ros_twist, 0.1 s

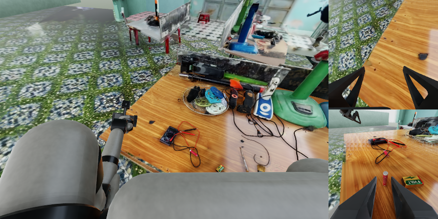R 275 -190 31, 82 51 -26, 53 -85 0, 33. L 587 287 121, 74 15 -66, 1 -98 -21, 89. Base. Camera 64 58 739, 70 -1 -72, -1 -100 0

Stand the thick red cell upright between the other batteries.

right_twist: {linear: {x: -0.043, y: -0.022, z: 0.010}, angular: {x: -0.04, y: -0.01, z: 0.07}}
right_gripper: {position: 0.035}
left_twist: {linear: {x: 0.000, y: 0.000, z: 0.000}, angular: {x: 0.00, y: 0.00, z: 0.00}}
left_gripper: {position: 0.089}
cmd_vel: {linear: {x: 0.000, y: 0.000}, angular: {z: 0.00}}
